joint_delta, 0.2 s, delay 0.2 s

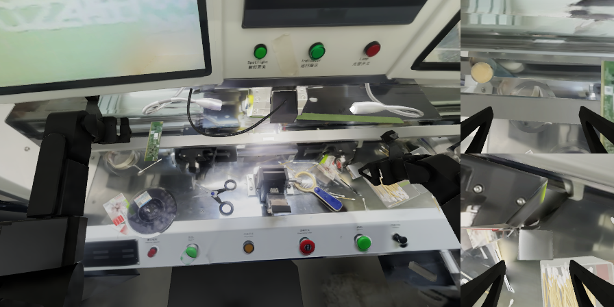R joints -1 37 -1 -74 -31 28 50, 499 -419 65, 45 14 -88, 32 -95 1, 72. L joints 11 -21 6 89 18 0 -73, 566 371 150, 48 7 -87, 11 -99 -2, 97. Torso joints 20. Base. Camera 217 24 642, 50 0 -87, 0 -100 0

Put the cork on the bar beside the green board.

R500500500500500500500501 L661454460257506460412501
